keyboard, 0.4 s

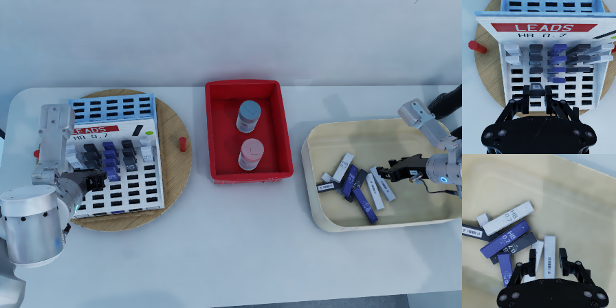R 434 790 284, -21 92 32, 87 3 48, 31. L -200 692 217, -5 85 53, 99 -1 11, 19. Camera 868, 9 93 36, 100 -10 0

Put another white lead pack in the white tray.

R> d2 f6 w1 e1 l1 L> a2 f5 w8 k1 q1 x12
